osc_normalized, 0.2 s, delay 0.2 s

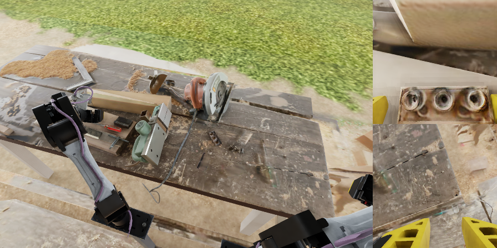R 203 -436 266, 47 -13 -87, -27 -96 -1, 29. L 386 616 41, 71 17 -68, 20 -98 -3, 94. Camera -107 -44 777, 60 19 -78, 30 -95 0

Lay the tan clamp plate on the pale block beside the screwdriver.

[0.000, 0.000, 0.000, 0.000, 0.000, 0.000, 0.38, -0.051, -0.079, 0.194, -0.001, 0.014, 0.028, -1.00]
